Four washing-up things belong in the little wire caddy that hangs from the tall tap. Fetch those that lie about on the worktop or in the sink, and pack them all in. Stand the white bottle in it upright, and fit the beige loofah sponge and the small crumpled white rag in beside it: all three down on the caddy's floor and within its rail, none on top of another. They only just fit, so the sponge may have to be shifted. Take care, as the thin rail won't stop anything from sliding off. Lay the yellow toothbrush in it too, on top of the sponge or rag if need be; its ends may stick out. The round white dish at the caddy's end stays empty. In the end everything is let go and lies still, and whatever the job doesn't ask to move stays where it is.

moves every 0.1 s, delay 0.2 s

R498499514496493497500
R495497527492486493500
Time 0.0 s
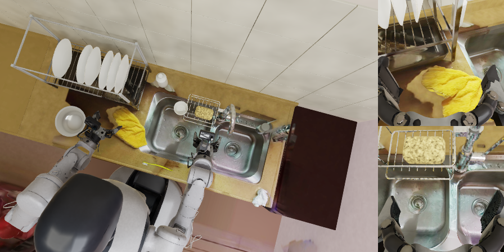C583 R525799279519558579597502475121e490793165 L405797302551530581585500447121e323766190

R495491535489478489493
R494490536487473487493
R500489529485473486483
R502492521483473487486e554467544
R504492516484473487481e554460538
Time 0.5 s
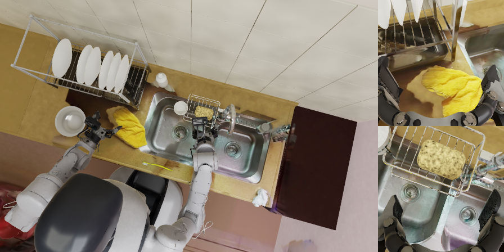C583 R520798293500574567597484518110e508787182 L405797302551530581585500447121e323766190

R508494510483473485488
R505495509484473485484
R509496507484472484489
R509497509484473486484e529435535
R511497513485474488489
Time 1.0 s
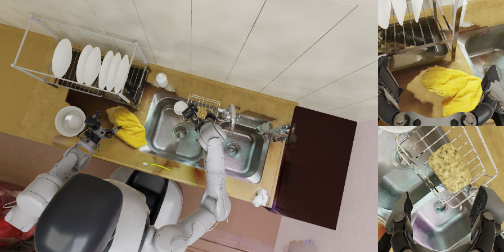C583 R518797298489592538568479570083e529765200 L405797302551530581585500447121e323766190

R509500515489479491494
R504504516492485493500
R500506511494490496500e496466521
R499504508497494498500e503456514
R507503505498496496500
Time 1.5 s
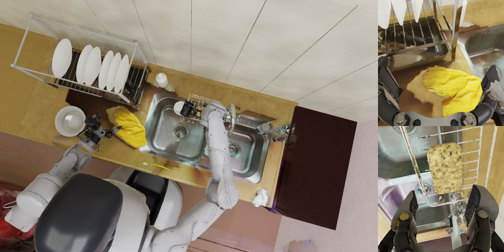C583 R519800304491598516537489592072e533742215 L405797302551530581585500447121e323766190

R508504504497497496500
R503505505497496497500e489456517
R505504507498496496500
R508501504499498496500
R505499501
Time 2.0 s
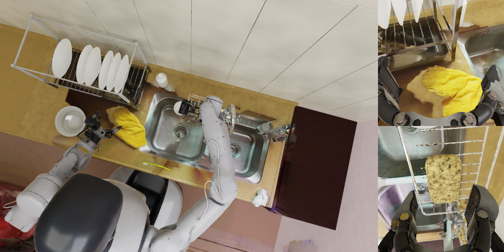C583 R519803307492599512530491595072e532725222 L405797302551530581585500447121e323766190

hold
hold
hold
R500513502
R501525503500498500500
R500533501e490511509
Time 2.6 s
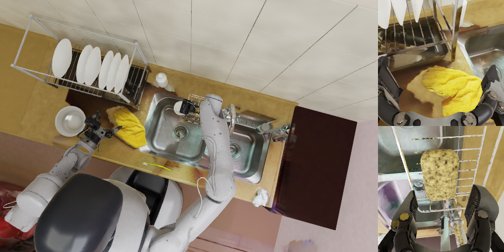C583 R521804308495599512529490595072e529722224 L405797302551530581585500447121e323766190

R502532500
R501519500499500499460
R500508499499501500460
R500501500500500500460
R500501499500500500460
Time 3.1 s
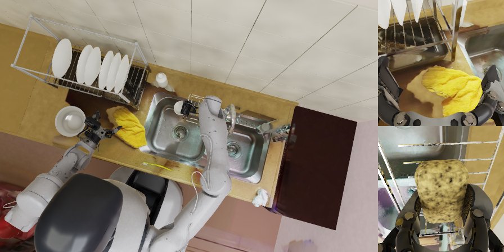C583 R521815308494599511528491596053e526726227 L405797302551530581585500447121e323766190

R500501499500500500460
R500501500500500500460
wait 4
R494493506504500499490
R489486512508500498490
R483487517511499498490
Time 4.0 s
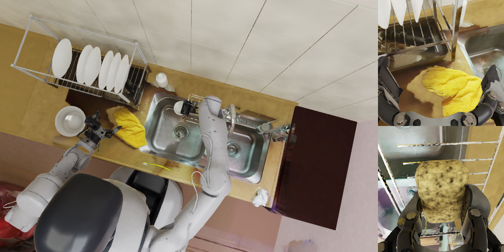C583 R520815309495599513528489595053e526726227 L405797302551530581585500447121e323766190

R482492521513500498490
R480499518512500499490
R482503516510499498490
R490506507505499499490
R494507501
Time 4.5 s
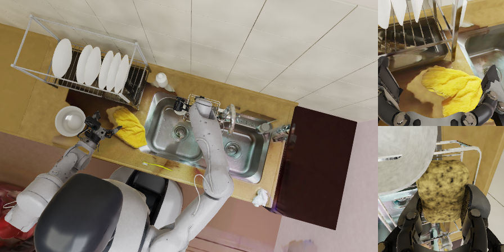C583 R512812319500594534528467590053e528724225 L405797302551530581585500447121e323766190

R499504500500500500515
R500501500500500500515
R501500500500500500512
hold
hold
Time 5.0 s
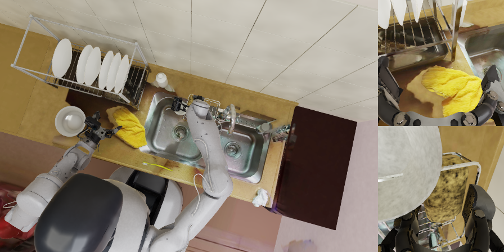C583 R511813320499594535527466590066e528725225 L405797302551530581585500447121e323766190

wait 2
R501495500504500499500
R502490500508500498500
R503493503505500498500
R504498507
R501500506
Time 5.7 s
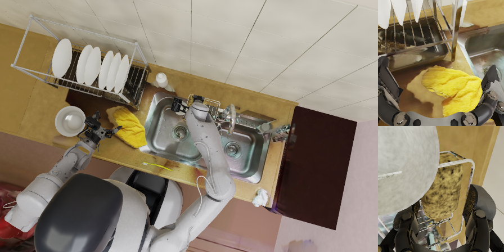C583 R512811320501591541526460588066e530724224 L405797302551530581585500447121e323766190

R499501502
hold
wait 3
R497486493
R495472486
R505466473503508501500
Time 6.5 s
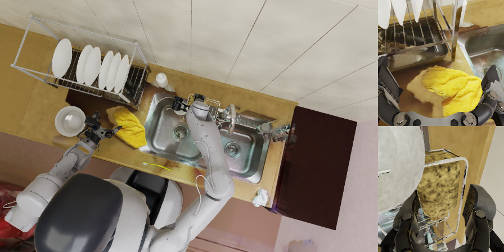C583 R512810320502591541526460588066e531723221 L405797302551530581585500447121e323766190

R515469461506516502500
R526485447505517503500
R532497442504516503500e535508440
R538506440503517503505e530515437
R538509440504518503505
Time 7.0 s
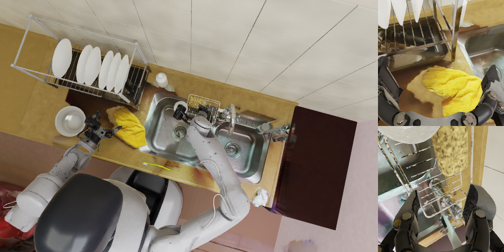C583 R520800300510588546546455576066e544719203 L405797302551530581585500447121e323766190

R540512441503519504506
R540514441502520505500
R542515443502522505505
R542516444502523505500
R542516444502523505505
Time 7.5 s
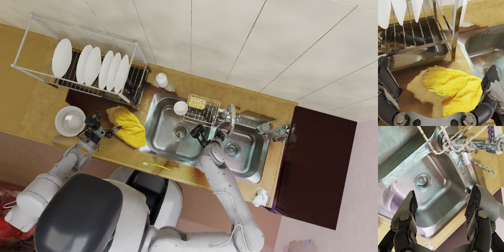C583 R540805272521586547572454552075e551724173 L405797302551530581585500447121e323766190

R542515443503522505500
R542515443503522504505
R542515442502523504500
R542514443503523504505
R542513443503523503500
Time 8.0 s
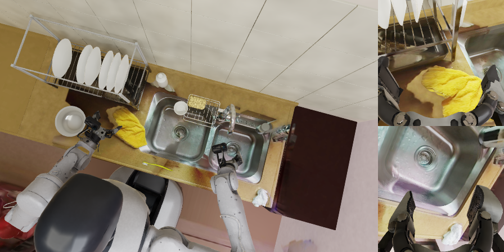C583 R561812244531586541590459517082e547727147 L405797302551530581585500447121e323766190

R543512442502523503505
R543510442503523504500e484489472
R544509443503523504500e486486477
R545510441501521504500
R544513445502522504500
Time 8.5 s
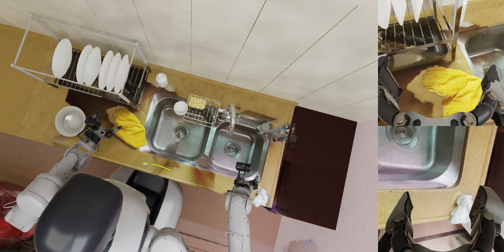C583 R582818217540586532591466478087e540726131 L405797302551530581585500447121e323766190

R543517448503523504500
R532520461503518504500
R523521472502514502500
R511512488501507501500
R503504497
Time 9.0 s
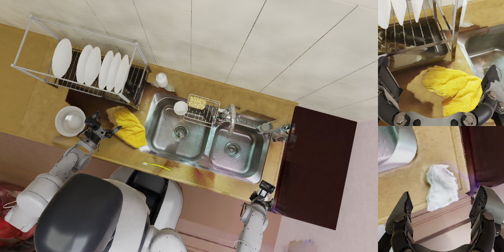C583 R600827195543587523581474447087e537725127 L405797302551530581585500447121e323766190

hold
hold
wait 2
R502511499500501500500
R505523497
R506529495
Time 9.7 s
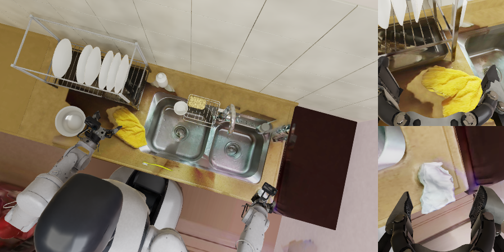C583 R601829194544587522579474445087e538726129 L405797302551530581585500447121e323766190

R506529495
R502518496499500501460
R500506498498500501460
R500500500499500500460
R500500500500500499460
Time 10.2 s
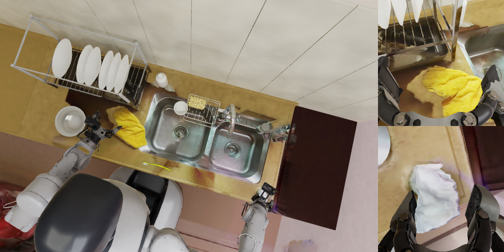C583 R603839192543588521579474445056e542727135 L405797302551530581585500447121e323766190

R500500500500500499460
R499500499500500500460
R500500499500500500460
hold
hold
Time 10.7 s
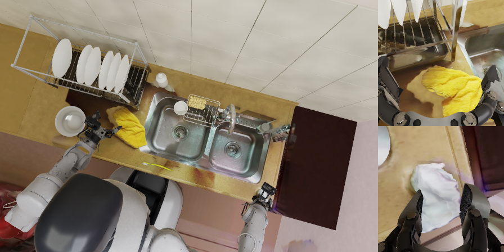C583 R603839192544588521579474445053e541726133 L405797302551530581585500447121e323766190

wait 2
R498484501500499500490
R497468501499497499490
R483456509500493496490
R468452515500489495490
R453460520499488495490
R448468523499487495490
R445477532499487496490e497487498
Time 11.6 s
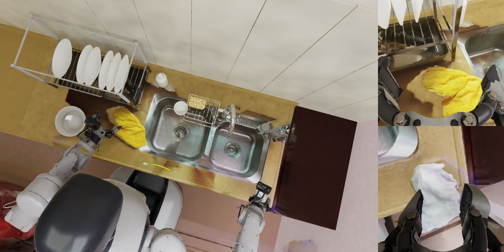C583 R591820197547585524584466458053e535723124 L405797302551530581585500447121e323766190

R449481537499488496490e507490508
R450488546499488498490
R454492552500490498490
R456492557500491499490
R456491558499491499490
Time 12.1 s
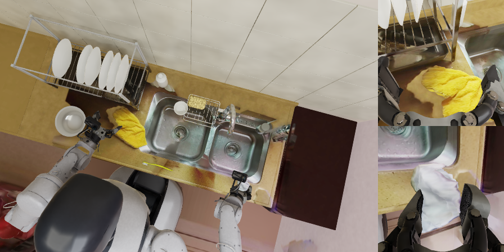C583 R567811216547582531588459475053e537722129 L405797302551530581585500447121e323766190

R458488560500493498490
R456487560500494499490
R459486562500495499490
R464485563500496499490
R469484566501498499490
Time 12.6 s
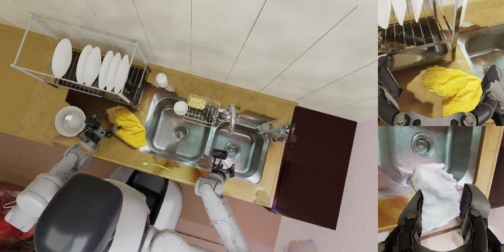C583 R548806243547582532588456483052e549729156 L405797302551530581585500447121e323766190

R474483568501500498490e497513573
R481483569501501498490e490511571
R483486568502503499490
R488487568502505499490
R490487570502505498490
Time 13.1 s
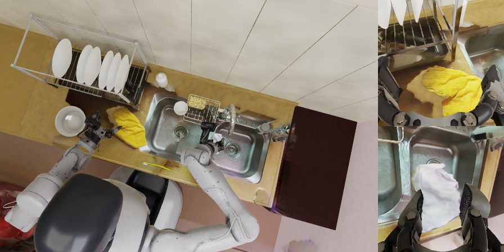C583 R538799275550581530587454481052e547734191 L405797302551530581585500447121e323766190

R488493567501505498490
R484498564501505499490
R483506549500504499490e463498546
R483511536500503500490e467499535
R491506518
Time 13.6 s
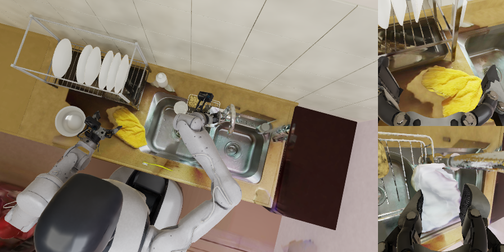C583 R533798306555579527583452472052e534735217 L405797302551530581585500447121e323766190

R495501506
hold
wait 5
R500511498
R501521497
R501526497
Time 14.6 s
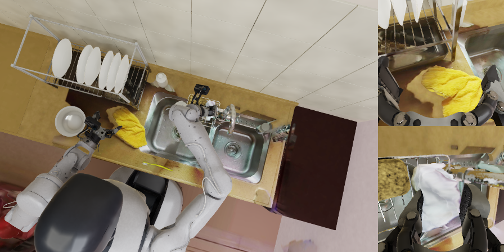C583 R530800310555579526583452470052e527736224 L405797302551530581585500447121e323766190

R501525498
R499518499
R499511499
R502502500501500499514
R505497499501500499514
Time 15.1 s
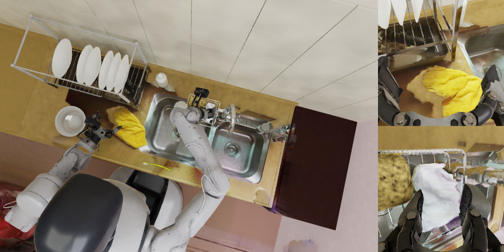C583 R531811309556579526582452471052e526741224 L405797302551530581585500447121e323766190

R504497500500500500512
R503498500
R501498496
R500498491
R501498493e506493497
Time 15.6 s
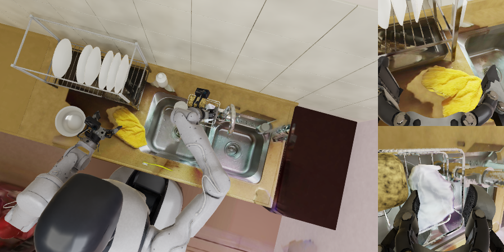C583 R531811308556579526582452470065e527741223 L405797302551530581585500447121e323766190

R502499498e503493499
R502497501
R501498501
R501498501
hold
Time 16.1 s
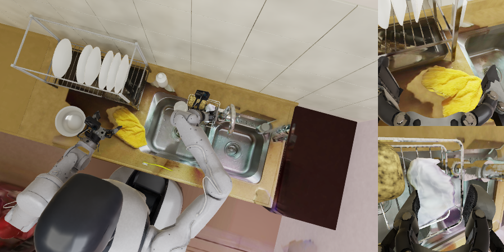C583 R532811306556579526582451470065e529739222 L405797302551530581585500447121e323766190

hold
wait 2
R495486503499497505500
R490471506497495510500
R481468516496493516484
R472476524494491521484
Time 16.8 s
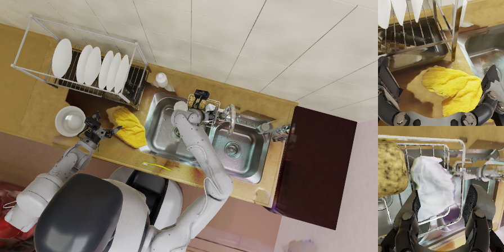C583 R529806307549584525587457476065e528738223 L405797302551530581585500447121e323766190

R467491527494491523471
R465502529494491523480
R471518522494493520488e469503523
R478526515494494516500e467505521
R491520506496497507500
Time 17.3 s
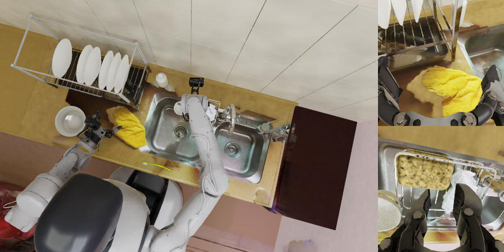C583 R513803320507598521600494496031e522735228 L405797302551530581585500447121e323766190

R496512502
R497507501
R498507500
R499505499
R500503498
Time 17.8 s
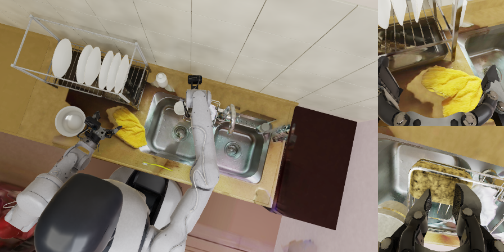C583 R512809322501598518600500498031e515737233 L405797302551530581585500447121e323766190

R501502498
R503502498
R502503498e503496499
R502503498e503496499
R502502498
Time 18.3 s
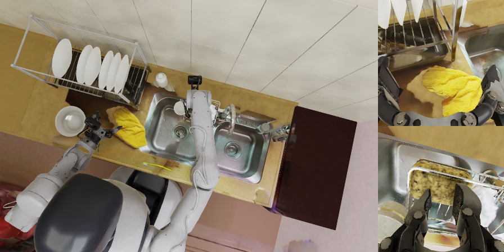C583 R512810321500598518600501499031e515737233 L405797302551530581585500447121e323766190

R502502498
R502502498
R501502498
R501502499
R501501499
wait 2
R500487499500499500500
R500472498500497500500
R488465486499488503500
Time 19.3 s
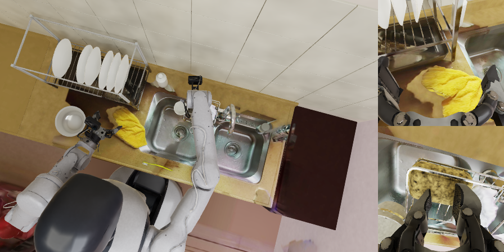C583 R512809320500599517600500499031e518735231 L405797302551530581585500447121e323766190

R475467473498479505500
R468482460498476504500
R465494454499477503500
R464505449500476501500e527495475
R466510447500475499500e523493477
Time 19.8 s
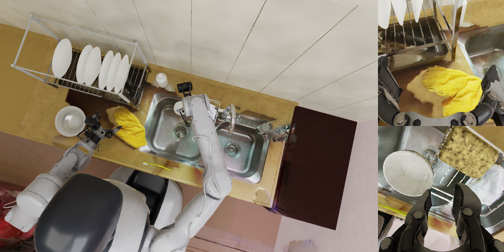C583 R500798305491599511595505532031e529731224 L405797302551530581585500447121e323766190

R469513447501474497500
R469514449502474497500
R468517447501475498500
R468518447500475499500
R468519447500477499505e505500492
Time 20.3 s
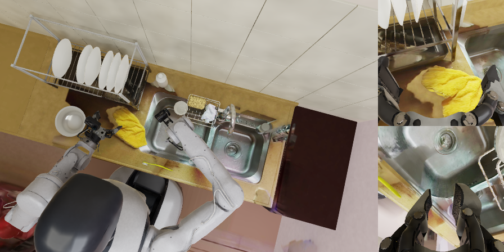C583 R483806278490599508571501570031e538731214 L405797302551530581585500447121e323766190

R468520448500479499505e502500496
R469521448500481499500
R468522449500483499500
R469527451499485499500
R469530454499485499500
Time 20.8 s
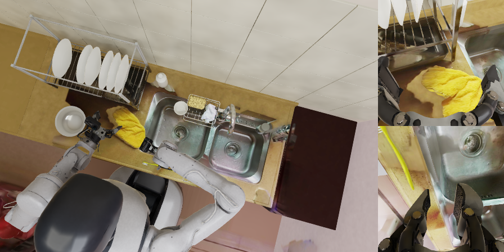C583 R468817252491599505542499591035e539734212 L405797302551530581585500447121e323766190

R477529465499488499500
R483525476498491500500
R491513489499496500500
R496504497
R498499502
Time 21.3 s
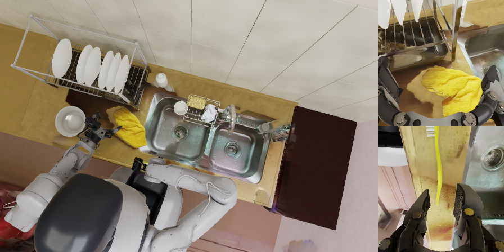C583 R458830237492600502525500597035e535741215 L405797302551530581585500447121e323766190

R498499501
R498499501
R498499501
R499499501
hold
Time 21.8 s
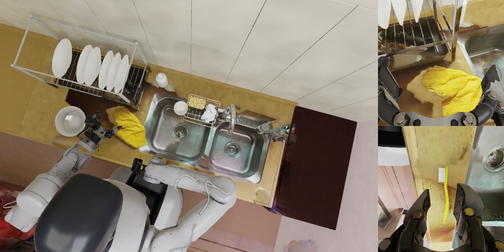C583 R458830237492600502525500597035e534741215 L405797302551530581585500447121e323766190

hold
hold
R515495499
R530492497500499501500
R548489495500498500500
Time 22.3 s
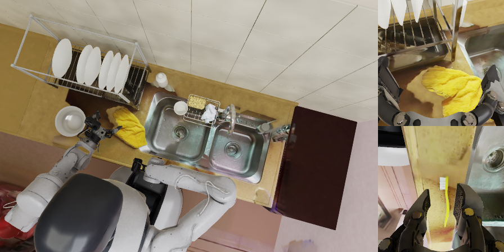C583 R459829237491600502524500597035e537740212 L405797302551530581585500447121e323766190

R558486493500497499500
R548501495
R534517498
R517515496
R507506496e502504492
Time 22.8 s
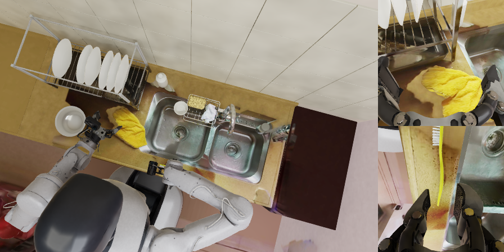C583 R480828235491600503520499598035e547733197 L405797302551530581585500447121e323766190

R501501498e501504495
hold
hold
hold
hold
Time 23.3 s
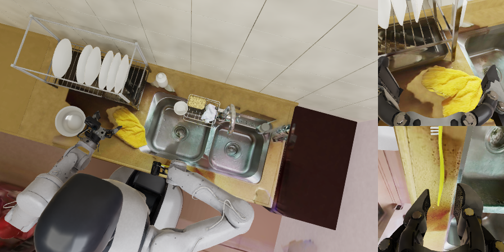C583 R482830234492600502521500598035e547736194 L405797302551530581585500447121e323766190

R500513499
R499526499
R498532497
R499531497
R499518498499500500465
R499506498499500500465
R499501500500500501479e500503497
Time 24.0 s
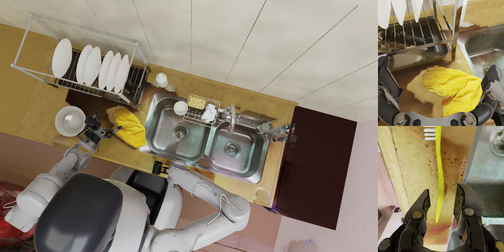C583 R482842234492600502521500598021e546740196 L405797302551530581585500447121e323766190

R499501500500500501493
R500501500500500500493
R500501500500500500493
hold
hold
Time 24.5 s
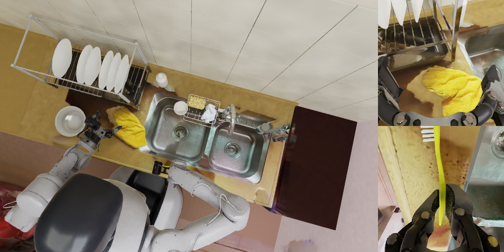C583 R482842234491600502520500598008e546739196 L405797302551530581585500447121e323766190

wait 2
R500484501500501500493
R501469502499503500493
R506454519499505501493
R512448532499506501493
R519452548500506500493
R522460555499506500493
R523463559499508500493e493487519
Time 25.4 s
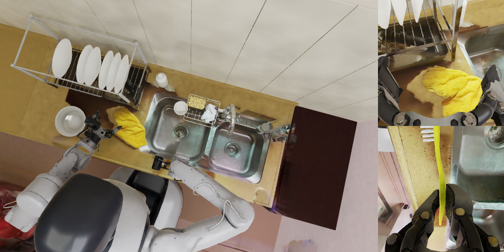C583 R486822243490599496528506596008e547732197 L405797302551530581585500447121e323766190

R522464559498509500493e491488523
R523467558498511502493
R525468558498512502493
R528470557498512502493
R528472558498512502493
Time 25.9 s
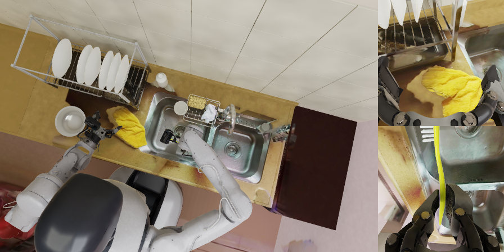C583 R498805270486599492545514588008e542725208 L405797302551530581585500447121e323766190

R530478558500513500493e474484533
R530484560503514498493e470486534
R531494558506513494493
R528504556508513493493
R519512542506510494493
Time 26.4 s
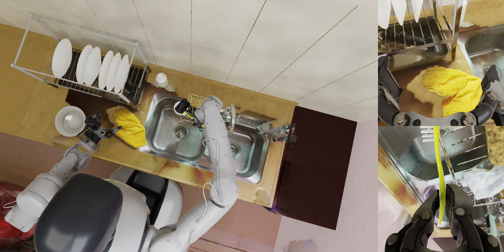C583 R515796300487599498565510576008e530721223 L405797302551530581585500447121e323766190

R513516530505508495493
R505511515502504497493
R500504503
hold
hold
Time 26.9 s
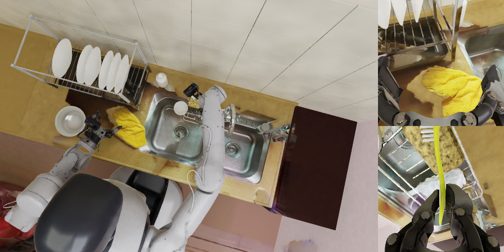C583 R522801313494600506574500568008e520725232 L405797302551530581585500447121e323766190

hold
R498511500
R497521501
R498521499
R499513499
R500505500500500500515
